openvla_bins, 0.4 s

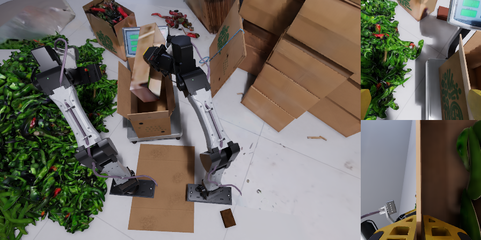R -120 -237 697, -78 -43 46, 33 35 88, 3. L -382 -185 764, 0 -35 94, 98 -16 -6, 94. Camera 1073, 2 -46 -89

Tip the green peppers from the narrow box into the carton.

102 128 137 131 80 157 0 128 128 128 128 128 128 255
